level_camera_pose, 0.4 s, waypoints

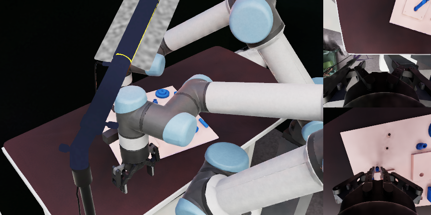R -150 881 1099, 0 100 0, 96 0 28, 21. L -71 775 667, 1 100 0, 75 -1 66, 85. Camera 925, 0 61 79, 100 1 0
R463720525500600500596500528021 L482694417501600500575499566085

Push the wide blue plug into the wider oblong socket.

R476708535500600500594500533026
